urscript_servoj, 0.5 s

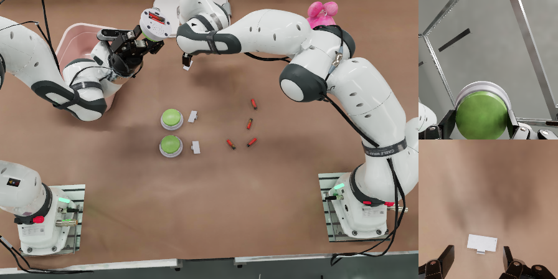R joints 44 55 -2 -67 5 128 149, 564 25 53, 3 10 -99, -95 31 0, 64. L joints -15 13 -16 -146 -133 54 92, 342 105 478, 1 -62 78, -38 72 57, 66. Camera -272 -23 1195, 39 -1 -92, -5 -100 -1
servoj([0.7685, 0.9627, -0.0267, -1.1641, 0.0862, 2.2260, 2.5999]) # right
rq_move(61) # right
servoj([-0.2685, 0.2289, -0.2748, -2.5419, -2.3289, 0.9486, 1.6081]) # left
rq_move(54) # left

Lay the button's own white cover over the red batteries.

servoj([0.8043, 1.0357, -0.0699, -1.1339, 0.1277, 2.2702, 2.7254]) # right
servoj([-0.2685, 0.2289, -0.2748, -2.5419, -2.3289, 0.9486, 1.6100]) # left
rq_move(172) # left
